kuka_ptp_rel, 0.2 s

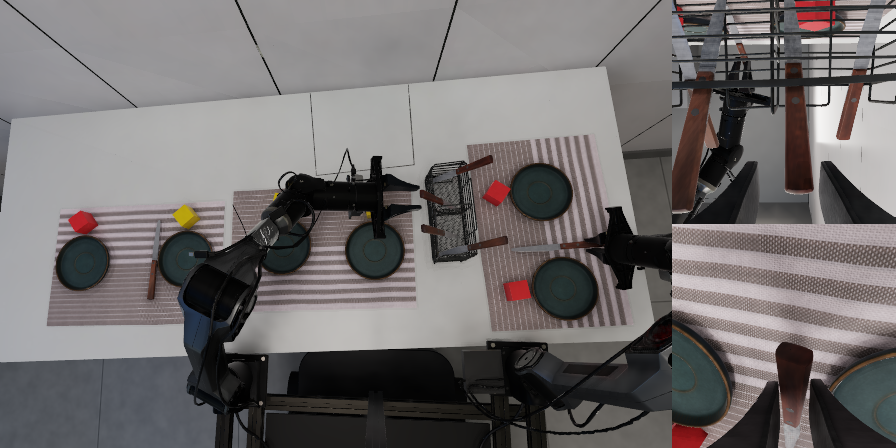R joints -47 103 -51 25 44 17, 247 -482 69, 24 17 -95, -96 -10 -26, 15. L joints -27 123 -80 -93 59 -53, 347 -95 185, -2 -96 -28, 100 -2 1, 33. Camera 146 -9 979, 20 8 -98, -5 -99 -9

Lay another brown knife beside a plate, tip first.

R: PTP_REL {A1 -3.15, A2 7.06, A3 -4.55, A4 3.00, A5 4.24, A6 -4.21}
R: GRIP(9.4)
L: PTP_REL {A1 -1.35, A2 1.79, A3 -2.29, A4 -0.14, A5 -1.17, A6 -0.66}
L: GRIP(34.2)
